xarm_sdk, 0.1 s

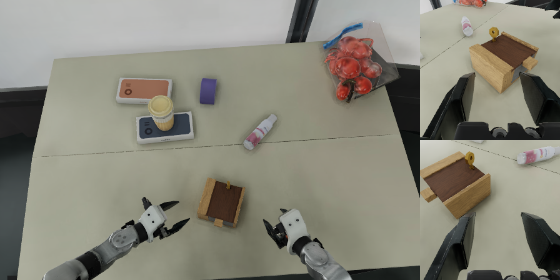R 277 -152 114, 72 48 -50, 55 -83 -2, 49. L 286 91 113, 53 -79 -30, -83 -56 -1, 49. Camera 48 -8 1058, 43 3 -90, 3 -100 -2
right.set_servo_cartesian([277.3, -152.5, 113.8, -178.0, -60.1, 31.7])
right.set_gripper_position(514)
left.set_servo_cartesian([286.1, 91.3, 112.8, -178.5, -72.6, -57.7])
left.set_gripper_position(508)

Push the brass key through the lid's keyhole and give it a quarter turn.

right.set_servo_cartesian([279.7, -165.9, 118.9, -179.4, -59.7, 34.3])
right.set_gripper_position(519)
left.set_servo_cartesian([286.2, 91.4, 112.9, -178.4, -72.6, -57.8])
left.set_gripper_position(520)
